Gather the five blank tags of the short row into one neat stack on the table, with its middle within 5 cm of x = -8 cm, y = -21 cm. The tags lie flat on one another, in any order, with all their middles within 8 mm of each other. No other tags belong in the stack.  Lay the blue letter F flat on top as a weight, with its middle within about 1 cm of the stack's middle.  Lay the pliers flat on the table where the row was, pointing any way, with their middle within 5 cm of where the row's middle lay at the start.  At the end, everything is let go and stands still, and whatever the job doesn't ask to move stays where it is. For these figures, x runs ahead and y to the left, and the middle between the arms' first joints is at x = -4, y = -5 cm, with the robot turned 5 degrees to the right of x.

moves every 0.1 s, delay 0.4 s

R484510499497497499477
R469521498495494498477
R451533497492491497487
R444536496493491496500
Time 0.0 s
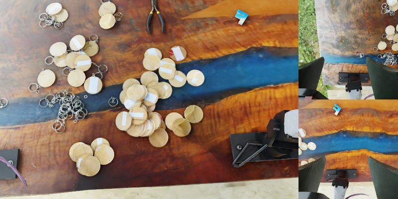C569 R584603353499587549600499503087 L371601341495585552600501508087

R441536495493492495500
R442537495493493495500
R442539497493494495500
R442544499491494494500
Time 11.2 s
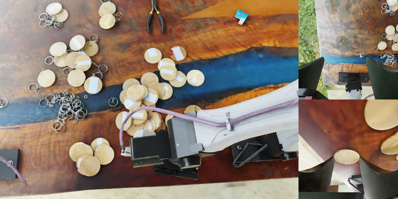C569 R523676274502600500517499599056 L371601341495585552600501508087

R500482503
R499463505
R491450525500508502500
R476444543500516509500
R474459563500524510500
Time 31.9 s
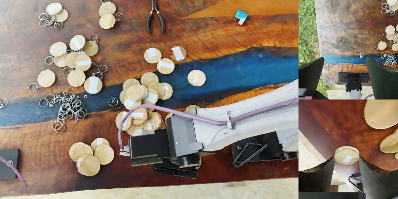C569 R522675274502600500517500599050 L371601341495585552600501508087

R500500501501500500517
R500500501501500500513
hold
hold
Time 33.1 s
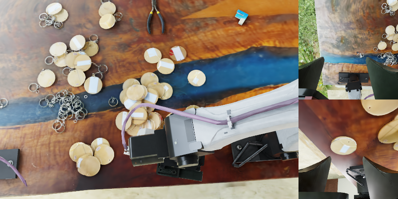C569 R525671275509600501517497598065 L371601341495585552600501508087

R477495577500505501500
R477495578500505502500
R476493579501505502500
R476493579501505502500
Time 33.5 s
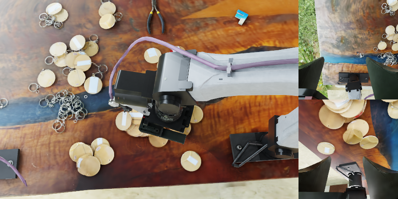C569 R515661296502600500532500595065 L371601341495585552600501508087

R477494579501506502500
R478496577501506502500
R480497574501507503500
R485508553501504503500
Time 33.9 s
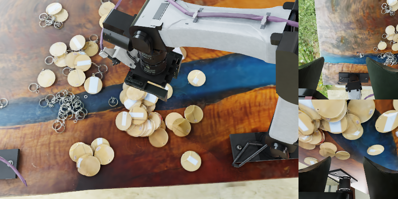C569 R507662321503600499542500591065 L371601341495585552600501508087

R491519534501502503500
R496524515
R496526509
R500518503
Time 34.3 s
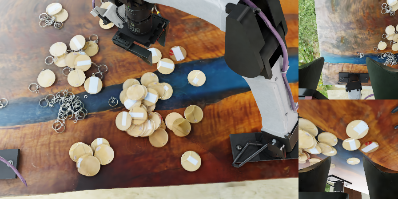C569 R500663345503600498551500586065 L371601341495585552600501508087

R504511499
R502505500
R501503501
R501503501
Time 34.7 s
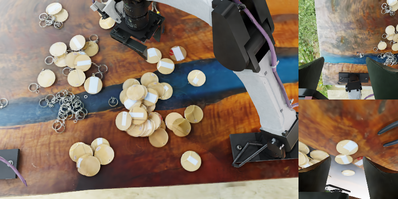C569 R498670351501600500552499585065 L371601341495585552600501508087

R501503501
R501503501
R501502501
R501501501
hold
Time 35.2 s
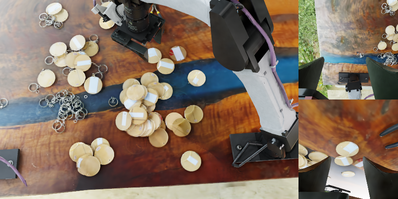C569 R498672351502600500552500586065 L371601341495585552600501508087

hold
hold
hold
hold
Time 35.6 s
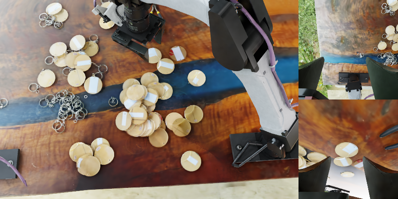C569 R499672351502600499551500586065 L371601341495585552600501508087

R500504498
R501508497
R502509496
R501508497
R500505499
R500504499
R500504499
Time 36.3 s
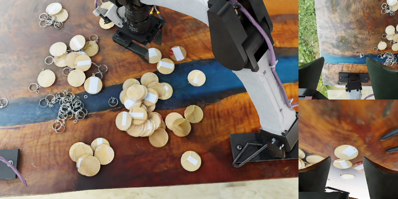C569 R499675351502600499551500586065 L371601341495585552600501508087

R500504499
R500503499
R500502499
R500502499
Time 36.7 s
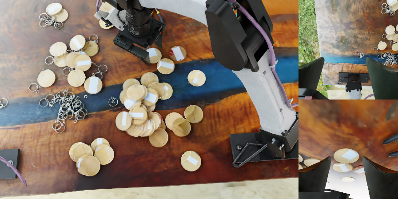C569 R499677351502600499551500586065 L371601341495585552600501508087

R500502499
R500502499500500500470
R500502499500500500470
R500502497499500499482
R501502497499500499486
R500502497499500499486
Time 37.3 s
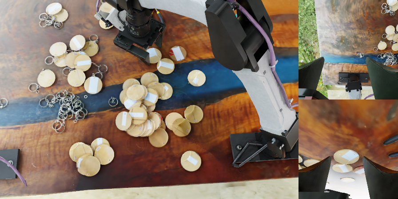C569 R499677351502600499552500586060 L371601341495585552600501508087

R501502497499500499486
R501497497
R501492497
R500484497
R499477498
R495478502
R492482506503500503490
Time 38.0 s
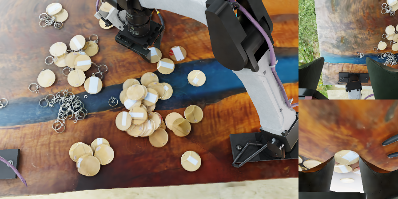C569 R499677351501600500552500586049 L371601341495585552600501508087

R493485504503500503490
R494486504502500503490
R494486504502500503490
R494486504502500503490
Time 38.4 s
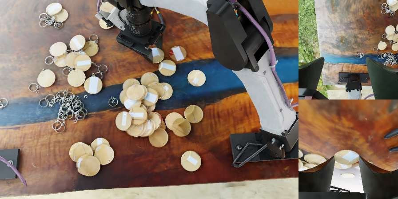C569 R500675350504600497552500586049 L371601341495585552600501508087

R495488504502500502490
R497491502
R498494501
R499496500
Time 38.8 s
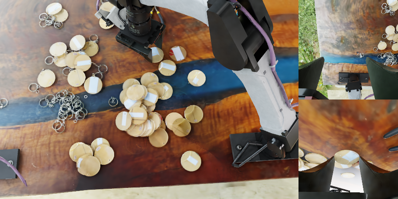C569 R500674350503600497552501586049 L371601341495585552600501508087

R499496500
R499496500
R499497500
R499498500
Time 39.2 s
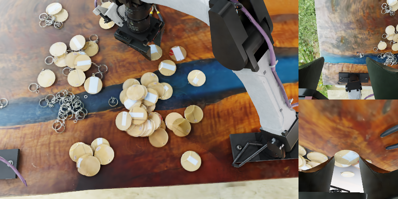C569 R499673351502600498552500586049 L371601341495585552600501508087

R500498500
R500498501
R500498501
R500498500
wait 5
R502485494
R504471488501498500490
R508474466501495501490
R511485447502492502490
R517498429500490499490
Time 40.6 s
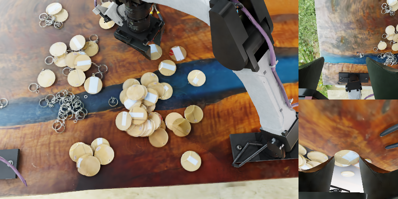C569 R499672351502600498552500586050 L371601341495585552600501508087

R521507425498491497490
R523511427498492497490
R523511428498493497490
R523509428499493497490
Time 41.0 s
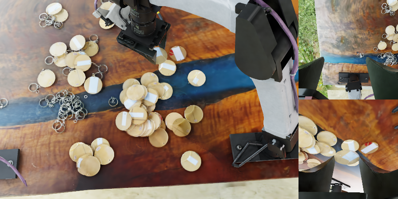C569 R502662339499600500546500589050 L371601341495585552600501508087

R522509429499493497490
R523509429499494497490
R523510430499495497490
R523512432499495497490
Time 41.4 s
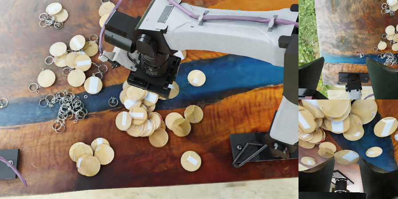C569 R509662315500600500533500594050 L371601341495585552600501508087

R522515435500496497490
R518524452500499497490
R515532468500502496490
R513537485500504495490
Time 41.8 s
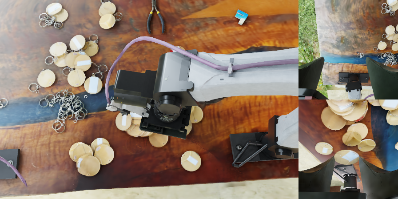C569 R516661290500600500520500598050 L371601341495585552600501508087

R512538494500504495490
R512531497501503494490
R513523499501502492490
R512517499501501492490
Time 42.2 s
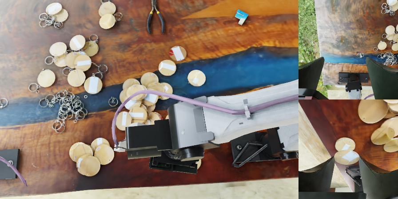C569 R519666275497600500514501599050 L371601341495585552600501508087

R510516500501501493490
R510516500501501494490
R510515500501501494490
R509512500501501494490
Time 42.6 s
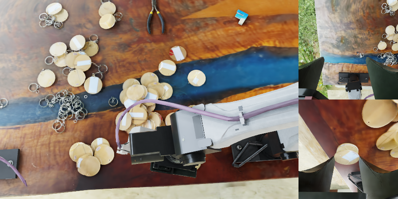C569 R520670274496600500516501599050 L371601341495585552600501508087

R505507500500500497490
R502503500
hold
hold
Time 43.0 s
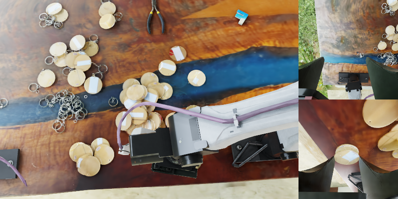C569 R521673274500600500517500599050 L371601341495585552600501508087

hold
R500500500500500500517
R500500500500500500517
R500500500500500500514
